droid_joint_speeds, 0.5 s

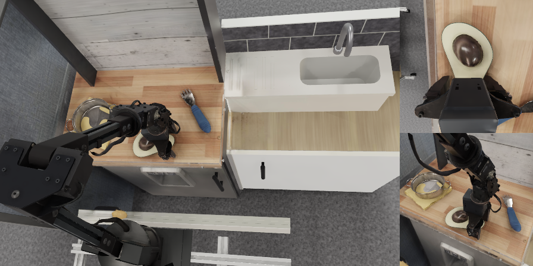R joints -8 12 44 5 37 -106, 231 -38 15, -1 0 -100, 100 7 -1, 51. Camera 5 -252 700, 34 20 -92, 8 -98 -18

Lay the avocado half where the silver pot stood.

[0.00, 0.01, -0.01, 0.00, 0.03, -0.01, 0.83]
